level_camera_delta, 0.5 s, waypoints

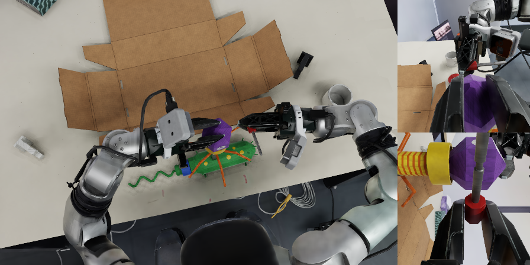R 86 720 224, -100 2 -4, -2 -100 2, 13. L 31 678 198, 94 23 24, 24 2 -97, 20. Camera 933, 0 96 27, 100 0 0

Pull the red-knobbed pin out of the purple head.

R506494495502502502487 L499508499496500502499
